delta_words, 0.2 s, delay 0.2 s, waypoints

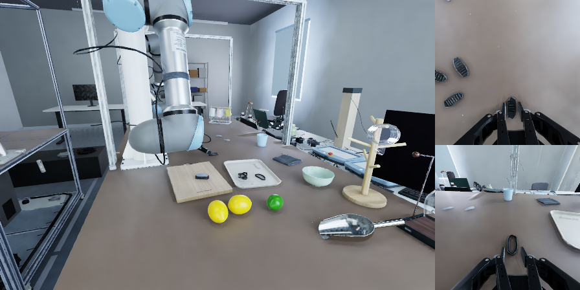R -62 433 1220, 73 58 37, 45 0 -89, 42. L -264 447 1508, 0 100 0, 13 0 -99, 33. Camera 464, 0 31 95, 100 0 0

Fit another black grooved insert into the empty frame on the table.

R right 16 down 15 away 7 tipaway 0 close 1 L down 5 tipaway 0 open 1
